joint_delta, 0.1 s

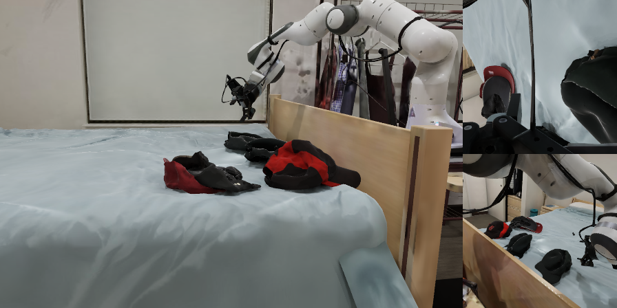R joints -51 58 -1 -70 57 102 156, 591 -422 137, 55 63 -55, -51 -27 -82, 88. Camera 877 1211 304, -16 -97 -20, -99 16 0

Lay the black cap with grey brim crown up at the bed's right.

R501504500507500500503499
